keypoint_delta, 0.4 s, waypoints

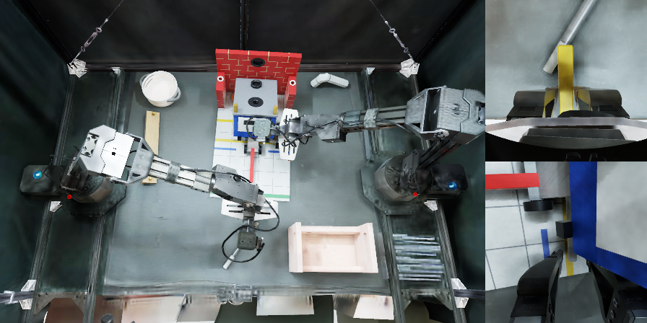R 125 936 395, -24 94 22, 9 -20 97, 25. L 31 943 160, 1 100 -6, -100 2 7, 16. Camera 965, 1 95 33, 100 -1 0

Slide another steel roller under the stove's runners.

R522430502484497493508503499 L499506503514500501482500503
